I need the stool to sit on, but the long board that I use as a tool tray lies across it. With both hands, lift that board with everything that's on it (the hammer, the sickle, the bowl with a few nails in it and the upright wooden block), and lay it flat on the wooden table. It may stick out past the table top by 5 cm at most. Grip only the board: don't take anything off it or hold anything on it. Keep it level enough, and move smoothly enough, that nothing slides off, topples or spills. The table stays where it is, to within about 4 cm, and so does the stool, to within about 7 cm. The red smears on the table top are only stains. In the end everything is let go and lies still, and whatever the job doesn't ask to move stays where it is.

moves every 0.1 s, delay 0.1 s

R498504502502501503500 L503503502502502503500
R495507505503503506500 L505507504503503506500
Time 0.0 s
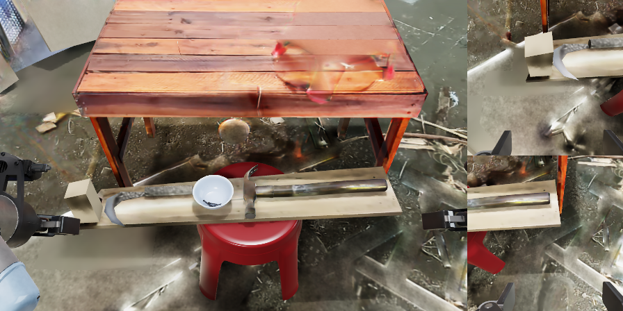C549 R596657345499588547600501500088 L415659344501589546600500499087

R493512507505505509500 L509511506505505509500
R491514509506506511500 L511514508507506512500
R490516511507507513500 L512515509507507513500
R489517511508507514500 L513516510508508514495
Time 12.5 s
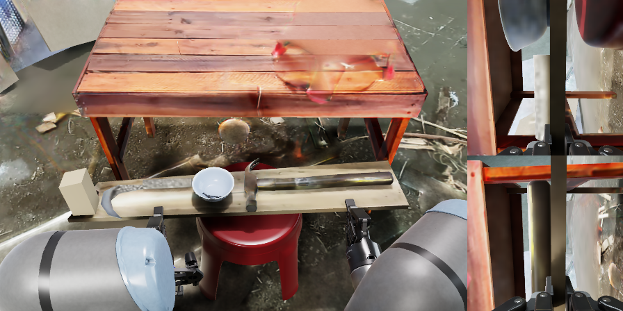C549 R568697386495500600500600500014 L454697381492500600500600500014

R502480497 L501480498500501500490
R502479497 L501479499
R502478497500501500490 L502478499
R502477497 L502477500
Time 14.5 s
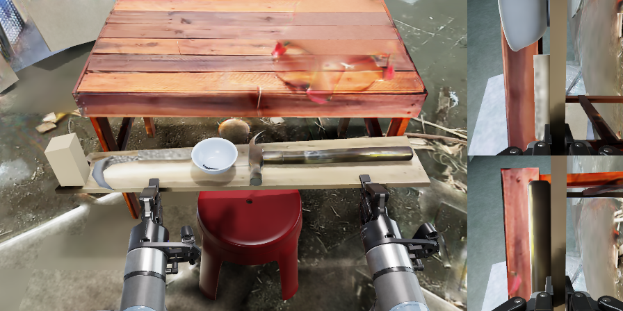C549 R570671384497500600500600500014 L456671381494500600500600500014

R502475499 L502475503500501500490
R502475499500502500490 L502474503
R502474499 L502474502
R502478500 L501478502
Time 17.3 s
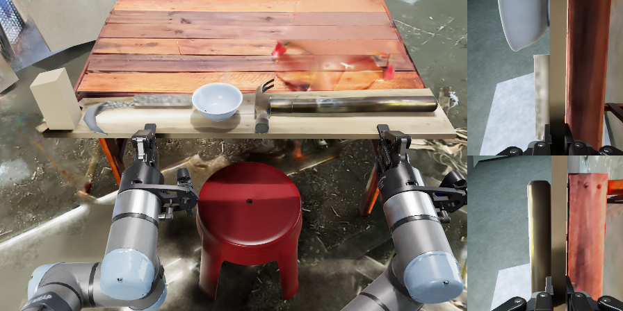C549 R572639390501500600500600500014 L458639391497500600500600500014

R501498523 L500498523
R501498524 L500499524
R501499525 L501499525
R501499525 L500499525
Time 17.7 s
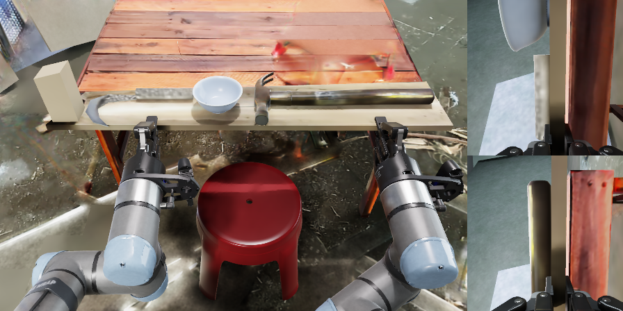C549 R572639395501500600500600500014 L458639396497500600500600500014

R500499526 L500499525
R500499526 L500499525
R500499522 L500499522
R500499522 L500499522
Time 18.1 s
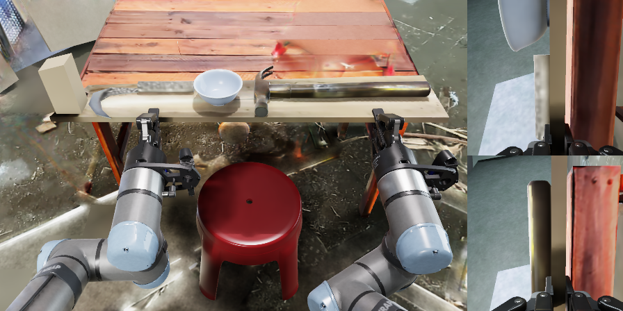C549 R572639401501500600500600500014 L458639402497500600500600500014

R500499523 L500499522
R500499524 L500499524
R500499525 L500499525
R501499525 L501499525
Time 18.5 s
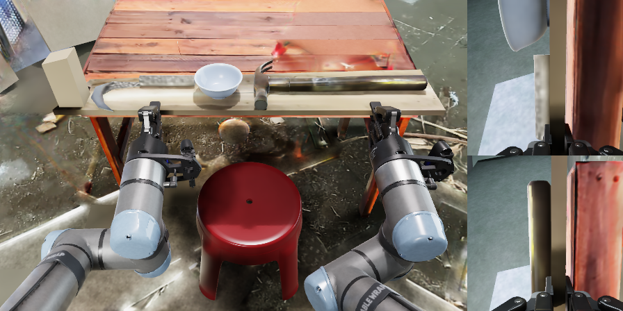C549 R572639406501500600500600500014 L458639407497500600500600500014

R501500526 L501500525
R501500525 L501500525
R500500522 L500500522
R500500521 L500500521
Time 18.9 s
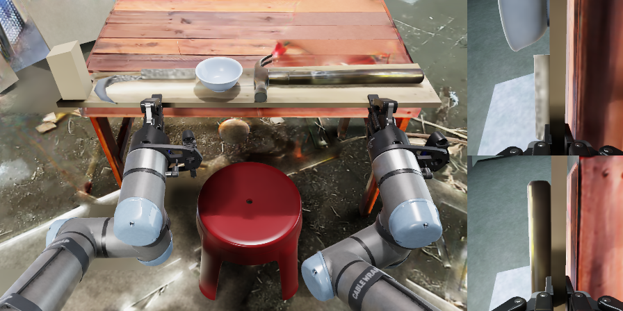C549 R573639412501500600500600500014 L458639413497500600500600500014

R500500520 L500500520
R500500519 L500501519
R500500518 L500501517
R500501516 L500501516
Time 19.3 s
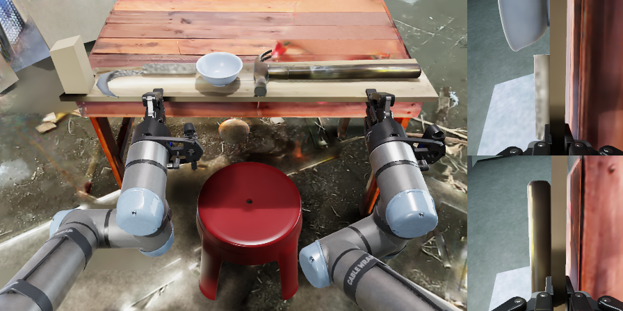C549 R573639417501500600500600500014 L458639418497500600500600500014

R500500513 L500501513
R500502511 L500502511
R500504510 L500504509
R500505509 L500505509
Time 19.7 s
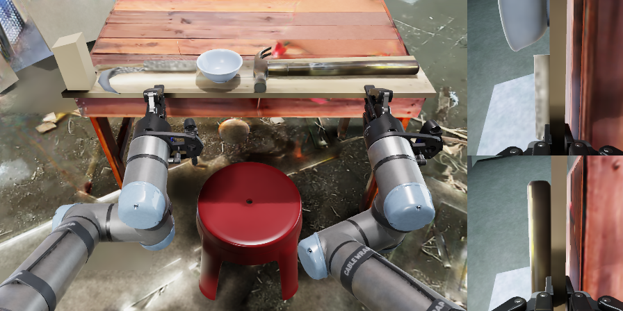C549 R573639420501500600500600500014 L458639421497500600500600500014

R500505508 L500505508
R500505507 L500505507
R500504506 L500504506
R500504505 L500504504
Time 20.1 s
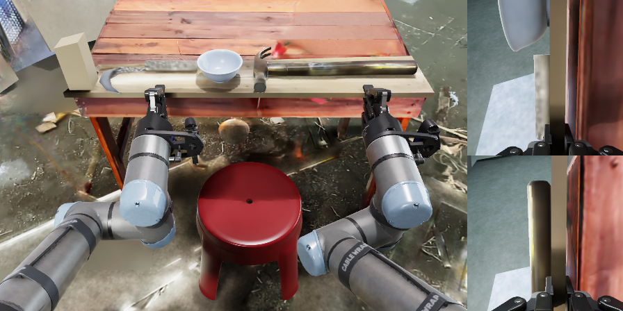C549 R573641422501500600500600500014 L458641423497500600500600500014

R500504504 L500504503
R500504503 L500504502
R500504502 L500504502
R500504502 L500504502
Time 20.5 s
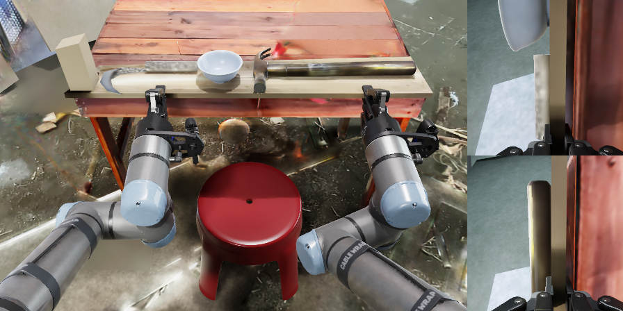C549 R573642422501500600500600500014 L458641423497500600500600500014

R500505502 L500505502
R500505502 L500505502
R500505501 L500505501
R500505501 L500505501
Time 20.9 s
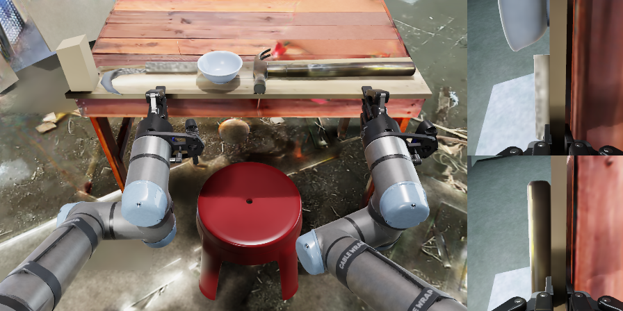C549 R573643423501500600500600500014 L458642424497500600500600500014

R500505501 L500505501
R500505501 L500505501
R500505501 L500505501
R500505501 L500505500
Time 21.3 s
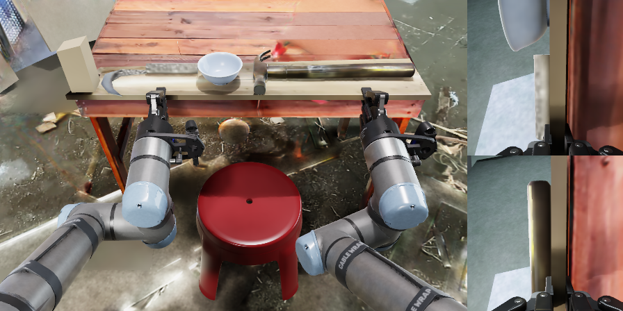C549 R573643423501500600500600500014 L458643424497500600500600500014

R500505500 L500505500
R500505501 L500505500
R500505501 L500504501
R500504501 L500503501
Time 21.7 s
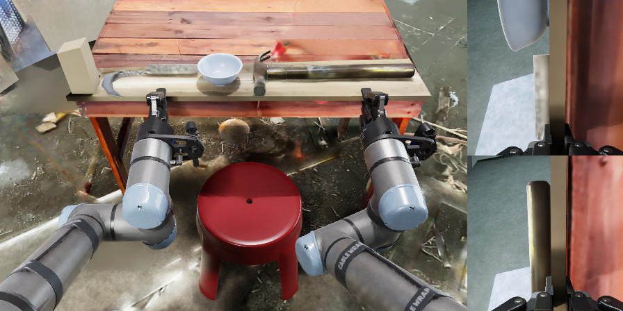C549 R573644423501500600500600500014 L458644424497499600500600501014

R500504501 L500503501
R500504501 L500503501
R500504501 L500503501
R500503501 L500503501
R500502501 L500502501
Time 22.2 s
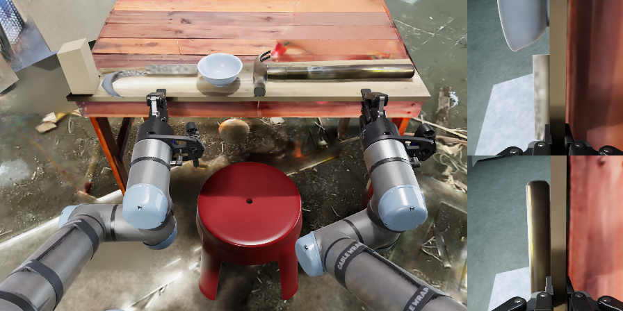C549 R572644423501500600500600500014 L458644424497499600500600501014

hold
hold
hold
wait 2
R500499500500500500524 L500499500500501500523
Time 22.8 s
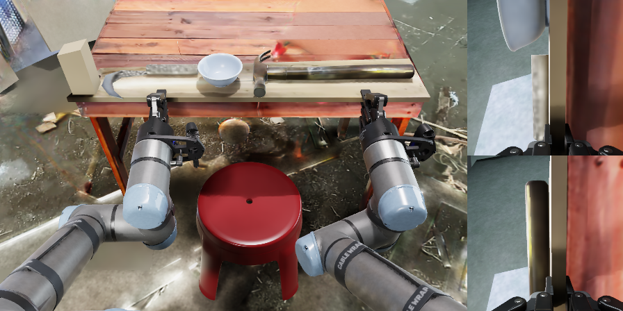C549 R573645423501500600500600500014 L458645424497500600500600500014

R500499500500500500524 L500499500500500500523
R500499500500500500524 L500499499500500500523
R500499500501500500524 L500499499500500500523
R500498499501500500516 L500499499500500500521
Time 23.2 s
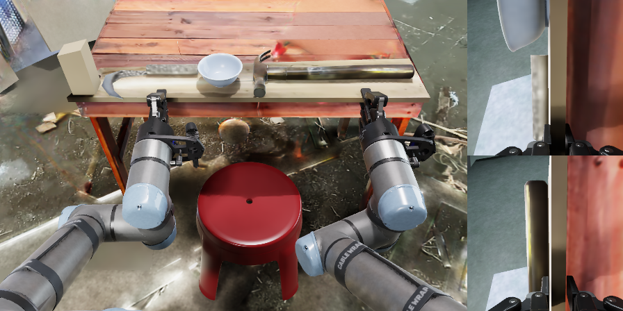C549 R573645423501501600500600499037 L458645424498500600500600500030

R500498499 L500499499500500500506
L500500500
hold
hold
